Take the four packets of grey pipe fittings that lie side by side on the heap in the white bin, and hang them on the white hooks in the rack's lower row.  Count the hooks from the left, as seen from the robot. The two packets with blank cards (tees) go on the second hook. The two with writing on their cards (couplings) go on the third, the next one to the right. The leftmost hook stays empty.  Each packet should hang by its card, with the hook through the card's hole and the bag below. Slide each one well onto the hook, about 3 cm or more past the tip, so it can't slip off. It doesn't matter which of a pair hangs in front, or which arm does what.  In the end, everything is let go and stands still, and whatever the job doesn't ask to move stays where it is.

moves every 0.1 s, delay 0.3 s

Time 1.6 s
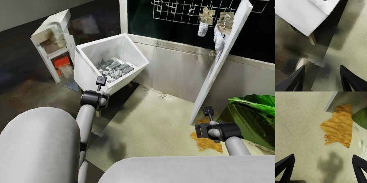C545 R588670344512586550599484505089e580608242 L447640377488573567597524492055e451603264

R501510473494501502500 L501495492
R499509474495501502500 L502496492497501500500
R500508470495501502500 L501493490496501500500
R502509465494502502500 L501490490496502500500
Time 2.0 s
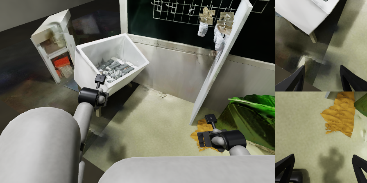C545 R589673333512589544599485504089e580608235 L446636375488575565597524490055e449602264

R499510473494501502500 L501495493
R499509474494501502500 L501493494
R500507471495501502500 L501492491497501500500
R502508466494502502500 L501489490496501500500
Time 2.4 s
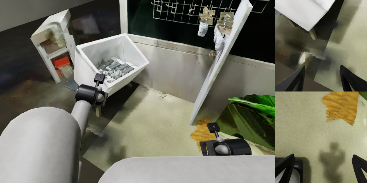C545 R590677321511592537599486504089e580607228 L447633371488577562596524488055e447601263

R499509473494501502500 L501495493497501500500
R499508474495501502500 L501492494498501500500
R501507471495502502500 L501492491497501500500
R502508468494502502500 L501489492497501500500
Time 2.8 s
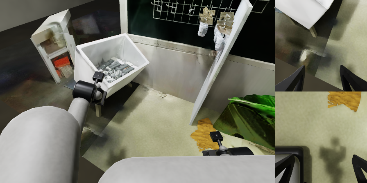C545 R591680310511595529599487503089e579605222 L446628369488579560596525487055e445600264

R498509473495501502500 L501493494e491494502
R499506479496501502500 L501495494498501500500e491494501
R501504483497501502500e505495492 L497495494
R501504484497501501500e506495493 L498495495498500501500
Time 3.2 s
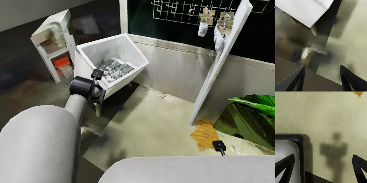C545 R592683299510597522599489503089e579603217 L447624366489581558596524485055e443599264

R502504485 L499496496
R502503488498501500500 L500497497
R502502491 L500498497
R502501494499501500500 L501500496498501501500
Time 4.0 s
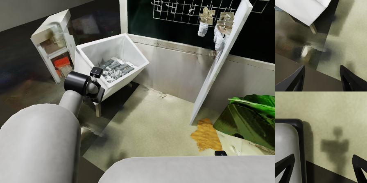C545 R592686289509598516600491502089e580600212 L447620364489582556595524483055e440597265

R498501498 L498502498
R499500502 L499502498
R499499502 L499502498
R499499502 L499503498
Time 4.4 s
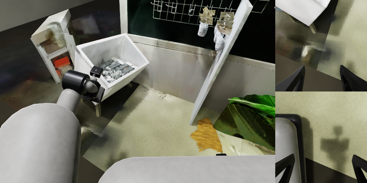C545 R593687286509599514600490502089e580600211 L447619364489582556595525482055e438596265

R499499502 L500502498
R499500502 L500502499
hold
hold
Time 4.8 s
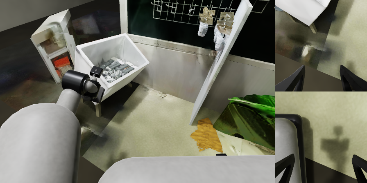C545 R593687286509599514600491502089e580600211 L447619363489582555595525482055e438596265

B505502497
B509504494
B514505492
B517507492
B518507491
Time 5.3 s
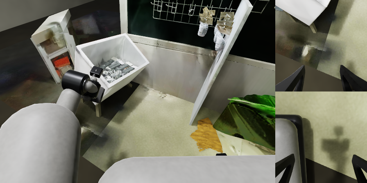C545 R592687286509599514600491502089e580600211 L447619363489583555595525482055e438595266

B518508491
B518508491
B518508491
B518508491
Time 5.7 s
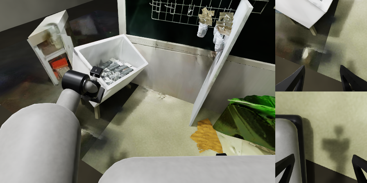C545 R592687286509599514600491502089e580600211 L447619363489583555595525482055e438595265

B518508491
B518508491
B518507491
B518507491
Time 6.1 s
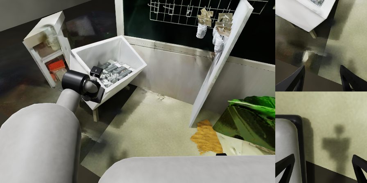C545 R592687286509599514600491502089e580600211 L447619363489583555595525482055e438595265

B518507491
B518508491
B517508491
B517508491
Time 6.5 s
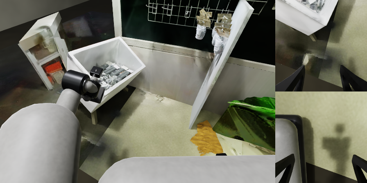C545 R592687286509599514600491502089e580600211 L447619363489583555595525482055e438595265

B517508491
B518508491
B518508491
B518508491
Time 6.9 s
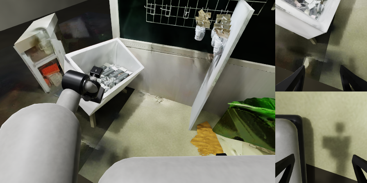C545 R592687286508599514600491502089e580600211 L447619363488583555595525482055e438595265

B518508491
B518507491
B518507491
B518507491
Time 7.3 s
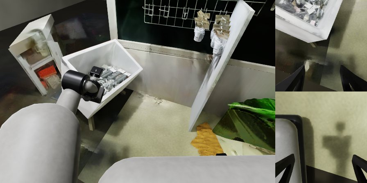C545 R592687286508599514600491502089e580600211 L447619363488583555595525482055e438595265

B518508491
B518508491
B518508491
B518508491
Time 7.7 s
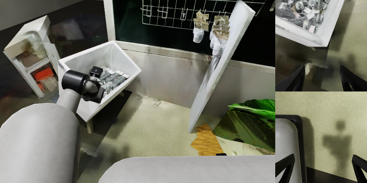C545 R592687286508599514600491502089e580600211 L447619363488583555595525482055e438595265

B518508491
B517508491
B517508491
B517508491
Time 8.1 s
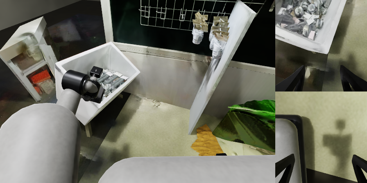C545 R592687286508599514600491502089e580600211 L447619363488583555595525482055e438595265

B518508491
B518508491
B518508491
B518508491
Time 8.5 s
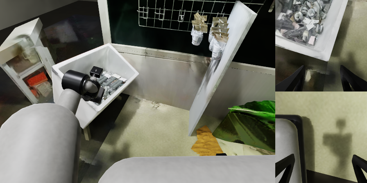C545 R592687286508599514600491502089e580600211 L447619363488583555595525482055e438595265

B518508491
B518507492
B518507491
B518507491
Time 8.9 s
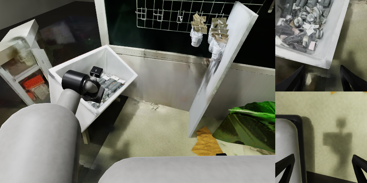C545 R592687286508599514600491502089e580600211 L447619363488583555595525482055e438595265

B517508491
B517508491
B517508491
B518508491
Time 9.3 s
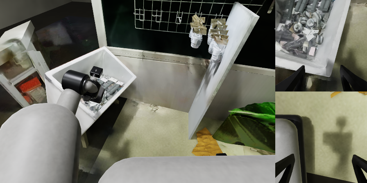C545 R592687286508599514600491502089e580600211 L447619363488583555595525482055e438595265

B518508491
B518508491
B518508491
B518508491
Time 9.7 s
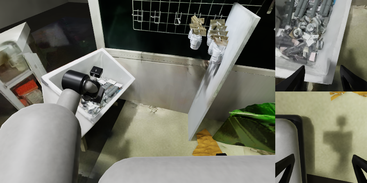C545 R592687286508599514600491502089e580600211 L447619363488583555595525482055e438595265

B518508491
B517508491
B517508491
B517508491
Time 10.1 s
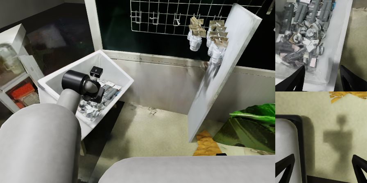C545 R592687286508599514600491502089e580600211 L447619363488583555595525483055e438595265

B518508491
B518508491
B518508491
B518508491
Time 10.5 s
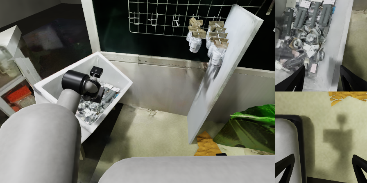C545 R592687286508599514600491502089e580600211 L447619363488583555595525482055e438595265

B517508491
B517508491
B517508492
B518508492
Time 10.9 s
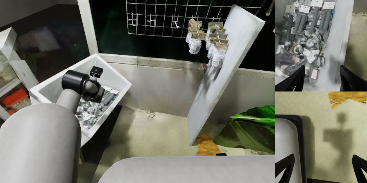C545 R592687286508599514600491502089e580600211 L447619363488583555595525483055e438595265

B518508491
B518508491
B518508491
B518508491
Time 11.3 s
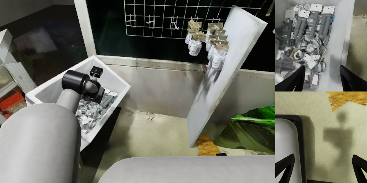C545 R592687286508599514600491502089e580600211 L447619363488583555595525483055e438595265

B517508491
B517508491
B517508491
B518507491
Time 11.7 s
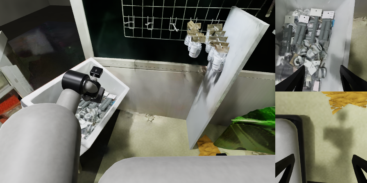C545 R592687286508599514600491502089e580600211 L447619363488583555595525483055e438595265

B518507491
B518508491
B518508491
B517508491
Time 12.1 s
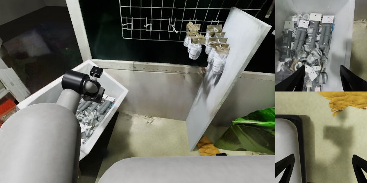C545 R592687286508599514600491502089e580600211 L447619363488583555595525483055e438595265

B517508491
B517508491
B518508491
B518508491
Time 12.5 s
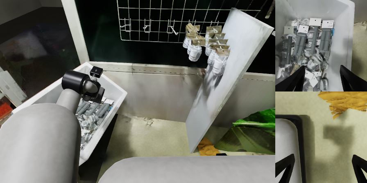C545 R592687286508599514600491502089e580600211 L447619363488583555595525483055e438595265

B518508491
B518508491
B517508491
B517508491
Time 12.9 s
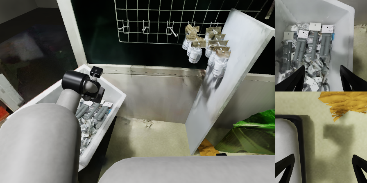C545 R592687286508599514600491502089e580600211 L447619363488583555595525483055e438595265

B517508491
B517508491
B518508491
B518508491
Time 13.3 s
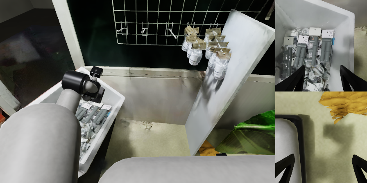C545 R592687286508599514600491502089e580600211 L447619363488583555595525483055e438595265

B518508491
B518508491
B518507492
B517507491
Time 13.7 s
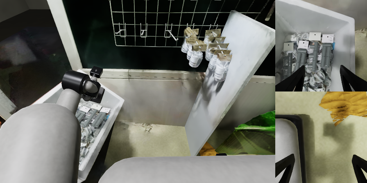C545 R592687286508599514600491502089e580600211 L447619363488583555595525483055e438595265

B517507491
B518507491
B518507491
B518507491
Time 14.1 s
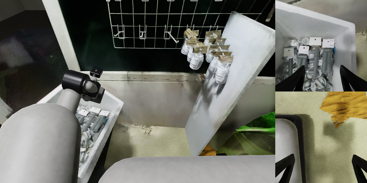C545 R592687286508599514600491502089e580600211 L447619363488583555595525483055e438595265

B514505494
B509503497
hold
hold
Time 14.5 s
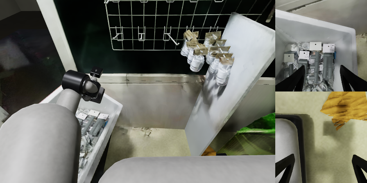C545 R592687286508599514600491502089e580600210 L447619363488583555595525483055e438595265

hold
hold
L496514495497500497500
L492528490495500494500
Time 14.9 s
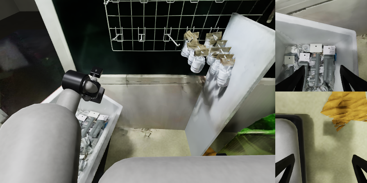C545 R592687286508599514600491502089e580600211 L447619363488583555595525483055e438595265

L489535487494500493500
L491536486493500493500
L491535488494500493500
L491533489495500493500
L491534488494500493500
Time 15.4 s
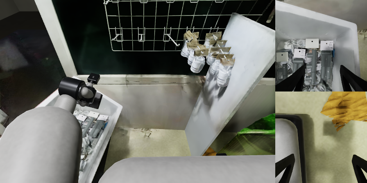C545 R592687286508599514600491502089e580600211 L443629360494586550597517481055e436595261

L491534488494500493500e487491495
L491533490494500493500e487489496
L492534493495500496500
L497535498497501496500
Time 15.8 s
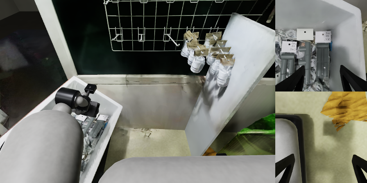C545 R592687286508599514600491502089e580600211 L440642356504590543598506480055e433594258

L500530501498501496500
L498515502
L501511506
L505512509
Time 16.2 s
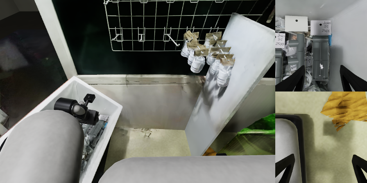C545 R592687286508599514600491502089e580600211 L438657353510592537598497480055e431592258

L505515507
L506512506
L505508507
L505506506
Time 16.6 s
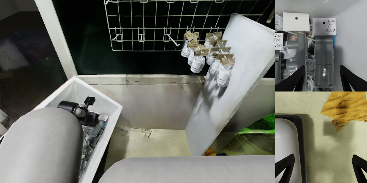C545 R592687286508599514600491502089e580600211 L436663354510593536598497481055e431592260

L505506505
L505507504
L506507504
L506506504
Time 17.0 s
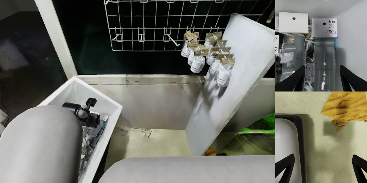C545 R592687286508599514600491502089e580600211 L437667356510593536598497481055e433592262

L505502504
L504500503
L504499503
L504500502
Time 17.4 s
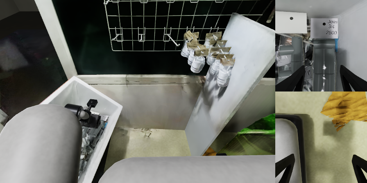C545 R592687286508599514600491502089e580600211 L437670356510593536598497481055e434593263

L504500502
L504500502
L503500501
L502500501
hold
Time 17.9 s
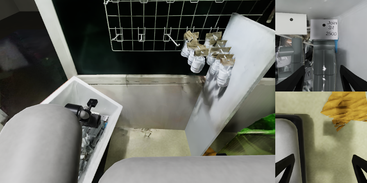C545 R592687286508599514600491502089e580600211 L437670357511592537598496481055e434593263

hold
hold
hold
L502509504499501499500
L504516507
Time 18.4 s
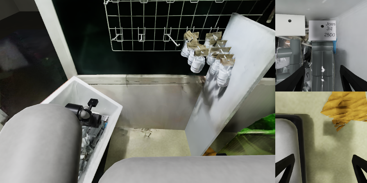C545 R592687286508599514600491502089e580600211 L438670357511592537598496480055e434593264

L504515508
L504509507500500499500
L502507506
L501507505
L502508504
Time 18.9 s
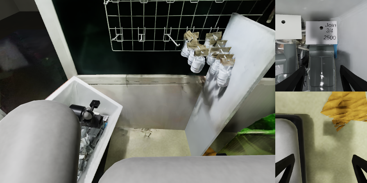C545 R592687286508599514600491502089e580600211 L439675359512593536598495479055e436593268

L502507503
L501504502
L501504502
L501505503
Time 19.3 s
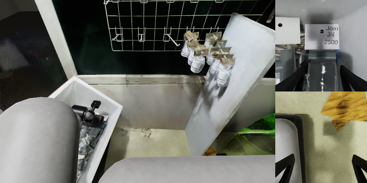C545 R592687286508599514600491502089e580600211 L439678361513593536598495479055e438593270

L502506502
L501503501
hold
hold
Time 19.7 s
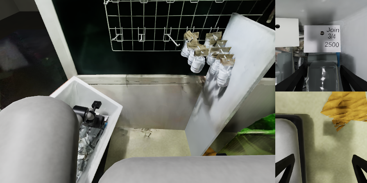C545 R592687286508599514600491502089e580600211 L440680362513593536598495480055e439593272

hold
L500500500500500500460
L500500500500500500460
L500500500500500500460
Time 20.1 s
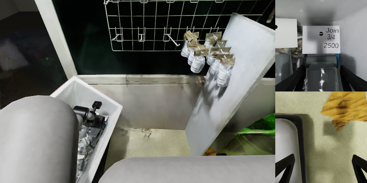C545 R592687286508599514600491502089e580600211 L440681362513593536598494479055e440593272

L500500500500500500460
L500500501500500500460
L499498497
L499497493
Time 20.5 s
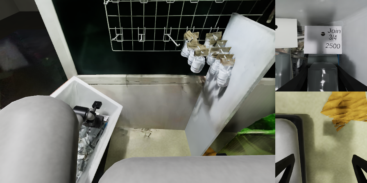C545 R592687286508599514600491502089e580600211 L440681362513593536598494479042e440593272

L497490491
L493489486
L490475488
L491464490
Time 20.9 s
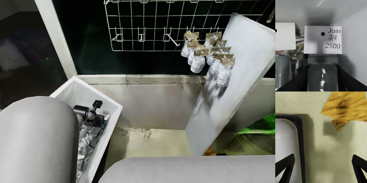C545 R592687286508599514600491502089e580600211 L442679362514592536597494478042e439593271

L498457497504499501490
L503456501508499501490
L513459507512499500490
L519465510514499500490
